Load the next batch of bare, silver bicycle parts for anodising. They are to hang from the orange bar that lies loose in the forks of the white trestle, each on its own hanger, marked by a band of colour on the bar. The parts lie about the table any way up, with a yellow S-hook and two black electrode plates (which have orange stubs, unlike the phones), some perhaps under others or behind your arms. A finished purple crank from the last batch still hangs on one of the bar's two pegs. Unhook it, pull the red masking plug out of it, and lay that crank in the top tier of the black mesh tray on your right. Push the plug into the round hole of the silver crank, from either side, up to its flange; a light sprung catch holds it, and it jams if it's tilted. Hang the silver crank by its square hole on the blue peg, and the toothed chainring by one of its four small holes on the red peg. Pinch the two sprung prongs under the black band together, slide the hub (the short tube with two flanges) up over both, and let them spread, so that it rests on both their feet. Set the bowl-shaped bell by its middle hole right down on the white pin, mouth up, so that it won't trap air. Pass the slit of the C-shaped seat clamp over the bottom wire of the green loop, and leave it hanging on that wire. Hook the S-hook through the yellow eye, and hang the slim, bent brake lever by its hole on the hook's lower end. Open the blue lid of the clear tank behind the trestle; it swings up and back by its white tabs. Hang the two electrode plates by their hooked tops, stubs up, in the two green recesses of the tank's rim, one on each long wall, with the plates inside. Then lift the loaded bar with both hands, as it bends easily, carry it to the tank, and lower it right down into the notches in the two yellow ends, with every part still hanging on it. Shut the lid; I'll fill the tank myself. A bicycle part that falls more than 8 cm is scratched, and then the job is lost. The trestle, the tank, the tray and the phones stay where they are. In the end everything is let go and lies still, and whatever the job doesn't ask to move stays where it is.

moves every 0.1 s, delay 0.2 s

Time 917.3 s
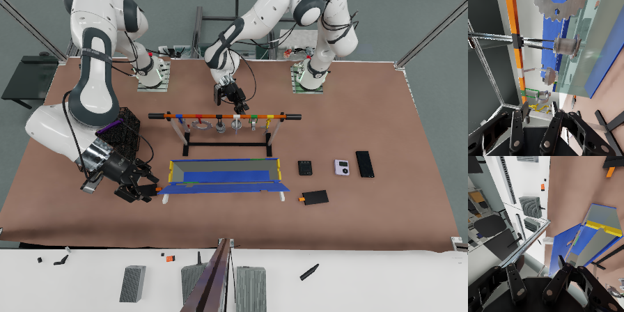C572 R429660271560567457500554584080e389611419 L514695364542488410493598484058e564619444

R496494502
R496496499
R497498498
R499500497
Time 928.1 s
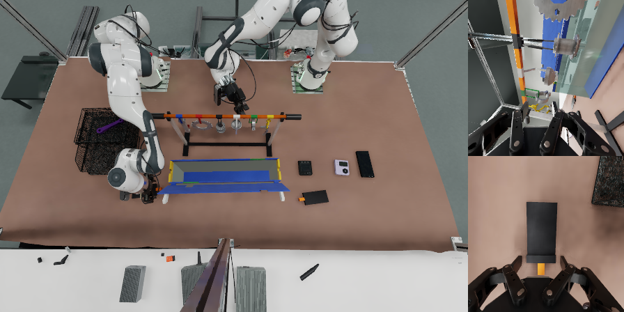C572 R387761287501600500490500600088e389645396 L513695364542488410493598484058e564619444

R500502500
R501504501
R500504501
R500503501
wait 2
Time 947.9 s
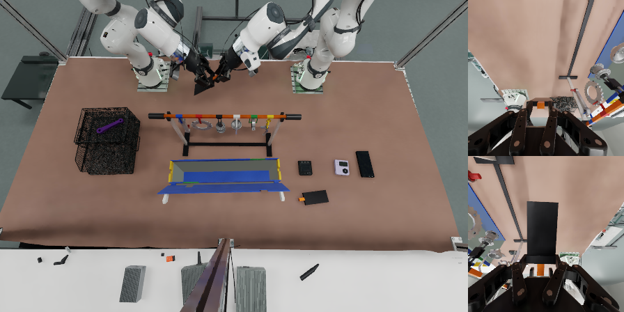C572 R475682401558581497503501600067e349590470 L478677401442581502496499400039e615589453

L501498501
L502498501
L502499501
L502499501
L502499501
L502499501
L502499501
L502499501
L501501502
L500503502
L500503501
L500503501
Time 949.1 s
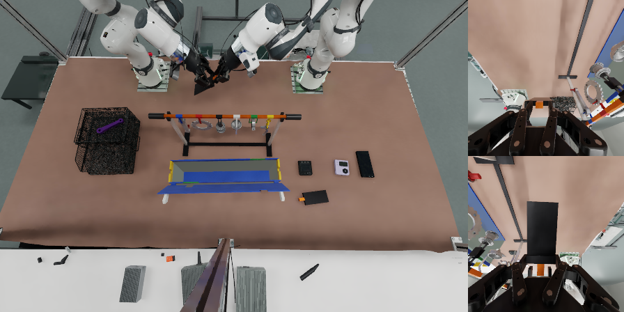C572 R475682401558581497503501600067e349590470 L477677401442581502496499400039e614589453

L500503501
L500503501
L500503501
L500503501
L500503501
L500503501
L500502501
hold
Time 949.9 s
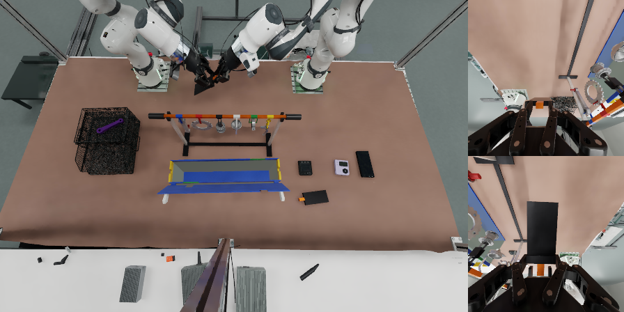C572 R475682401558581497503501600067e349590470 L477677401442581502496499400039e614589453

hold
hold
L499500499500500500460
L499500499500500500460
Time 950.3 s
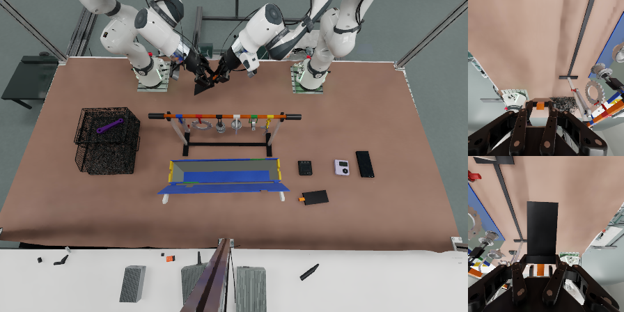C572 R475682401558581497503501600067e349590470 L477677402442581502496500400039e614589453

L499500499500500500461
L499500499500500500478
L499500499500500500483
L499500499500500500483
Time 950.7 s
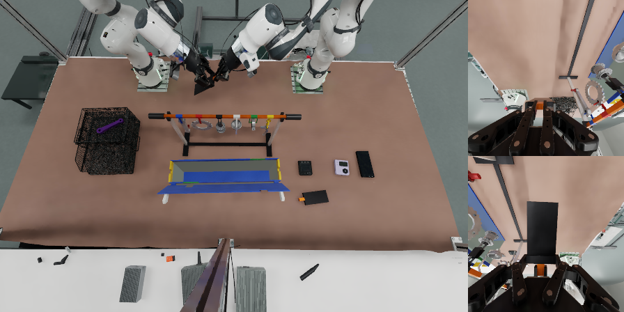C572 R475682401558581497503501600067e349590470 L477677402442581502496500400017e614589453

L499500499500500500483
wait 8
R500499500500500500518
R500499500500500500518
R500499500500500500518
R500499500500500500514
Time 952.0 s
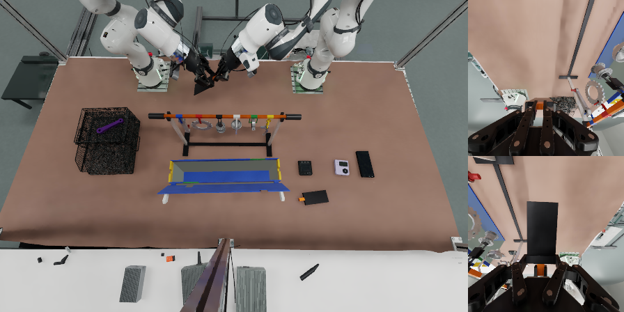C572 R474682402558581497503501600071e348590470 L477678402442581502496500400017e614590453

L500498499
R500504500 L500497500
R500505500 L501496500
R500504500 L501497500
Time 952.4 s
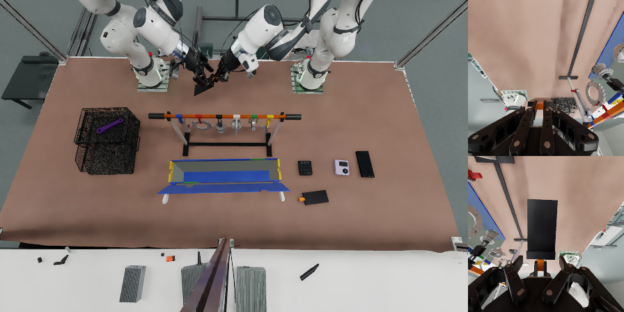C572 R475680401559581497503501600085e348590471 L477678401442581502496499400017e613590453

R500504499 L502498501
R501503499 L502499501
R501502499 L502499501
R497496499 L502499501
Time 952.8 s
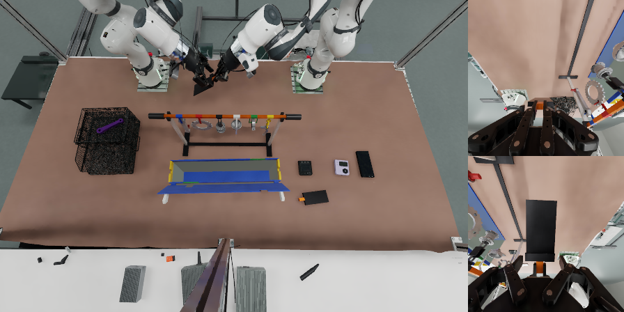C572 R474681402559581497503501600085e347590471 L476678401442581502496499400017e613590453

R493491499 L502499501
R486481498 L502499501
R480471498 L502499501
R471459497 L502499501
R465451497 L502499502
R471461497 L502499502
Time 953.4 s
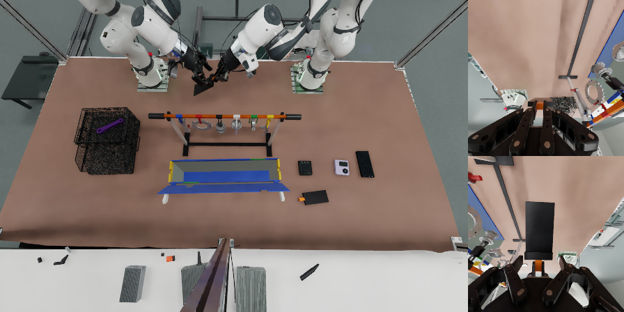C572 R472677402559581499502500600085e344591473 L476678401442581502496499400017e613590453

R479474498 L502499502
R488488498 L502499502
R493498497498502502500 L502499502
R494502496498502503500 L502499502
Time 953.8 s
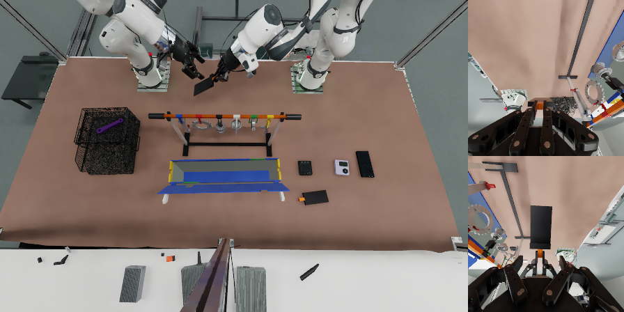C572 R466667403561580500501500600085e337593478 L476678401442581502496499400017e613590453

R494502496498502503500 L502500502
R495501496498502502500 L502501502
R496500497 L502501502
R497500498
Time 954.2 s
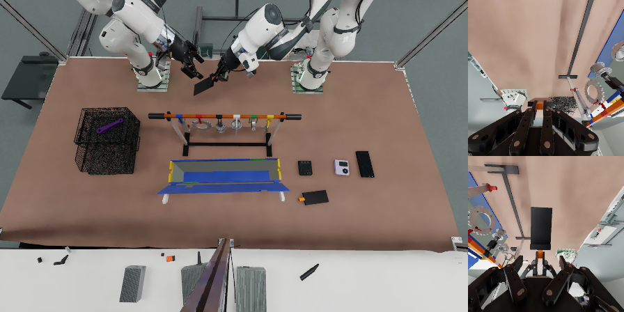C572 R465667402559581498502501600085e337594479 L477677401442581502496499400017e614590453

hold
hold
hold
R500498501
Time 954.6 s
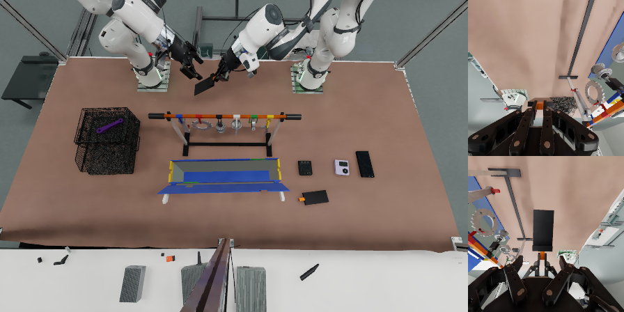C572 R464668402558581497503501600085e337594480 L477678401442581502496500400017e614590453

R500498501
hold
hold
hold
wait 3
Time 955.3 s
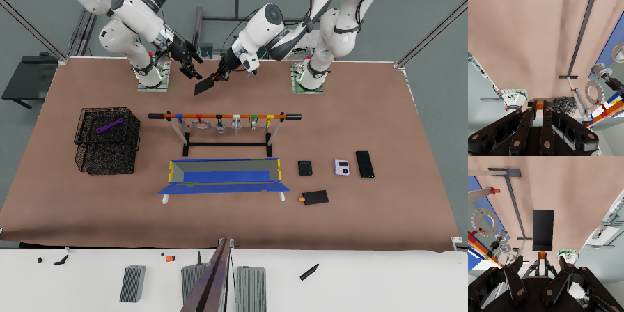C572 R464667402559581497503502600085e336594480 L477678402442581502496500400017e615589453

L509485491497507496490
L519470482493513493490
L529455470490518490490
L535445458489520489490
L539443451488521488490
L539446448488521488490
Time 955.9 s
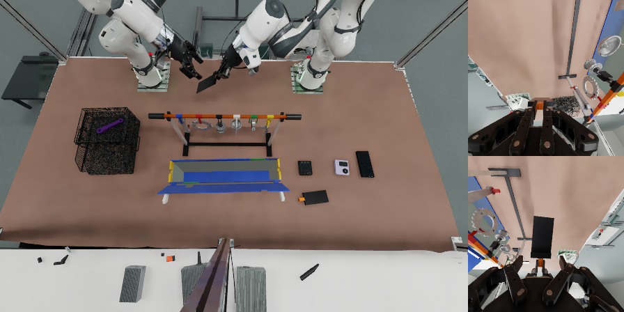C572 R464667402559581497503502600085e336594480 L483668397448585505480493402017e618589452

L536451445487521487490
L534455443487521487490
L532458439487520487490
L530462434487520486490
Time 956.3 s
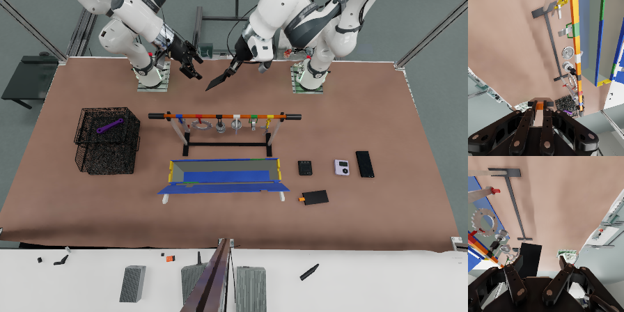C572 R464667402559581497503502600085e336594480 L496651385457590506458486411017e621589451

L524471435487517486490
L518479438488515486490
L514485441488513487490
L508493454491509489490
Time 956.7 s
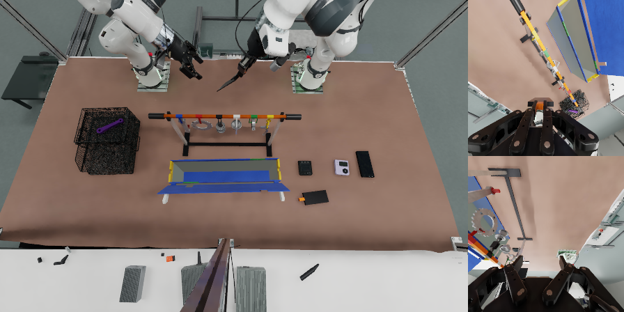C572 R464667402559581497503502600085e336594480 L506638371465593504440481423017e618590448

L509494453491509489490
L513493451491510488490
L517490446490512488490
L513493454492508489490
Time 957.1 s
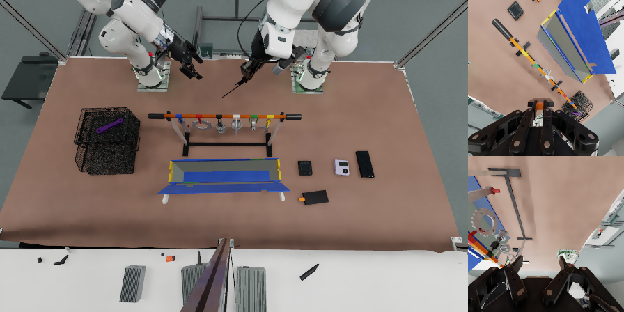C572 R464667402559581497503502600085e336594480 L510634361470596501430479432017e611591445

L513496452491509489490
L513498450491511488490
L515499446490512488490
L517502441490513487490
